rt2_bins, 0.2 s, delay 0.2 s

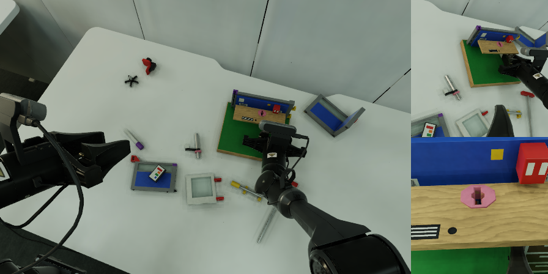R 524 -88 49, 87 6 -49, 8 -100 2, 34. L 262 186 363, 72 -42 -55, -15 -87 46, 59. Camera 164 -1 733, 38 13 -92, 31 -95 0

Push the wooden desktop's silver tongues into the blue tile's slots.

0 129 128 127 128 122 129 255 128 128 128 128 128 128 104
